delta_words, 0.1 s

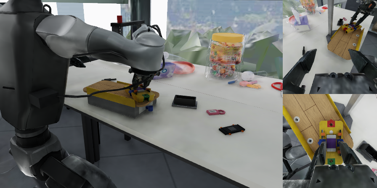R -5 274 725, -21 86 46, 89 -2 46, 32. L -215 229 868, 88 48 -2, -2 0 -100, 83. Camera 359, 0 38 92, 100 0 0

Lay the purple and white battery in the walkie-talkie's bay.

R left 2 down 5 near 4 tipnear 1 tipleft 1 open 7 L right 0 open 1
